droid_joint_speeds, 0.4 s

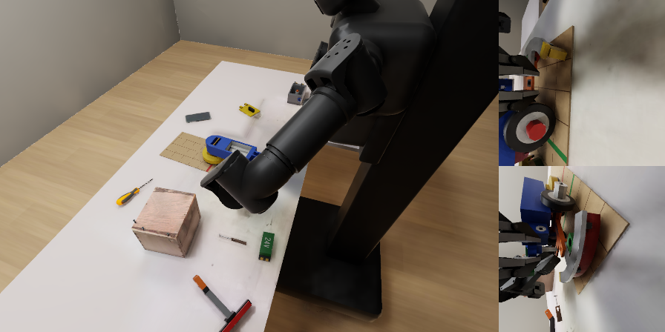R joints -17 -48 90 -117 144 -2 41, 211 -1 100, 64 56 -53, -64 77 3, 23. L joints -53 50 -106 -101 -151 -7 22, 258 60 54, -9 -70 -71, 99 -10 -3, 22. Camera 57 743 851, 21 -65 -73, -95 -31 0

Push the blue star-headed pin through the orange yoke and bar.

[-0.01, 0.04, -0.01, 0.04, -0.01, -0.01, -0.01, 1.00, 0.00, 0.00, 0.00, 0.00, 0.00, 0.00, 0.00, 1.00]
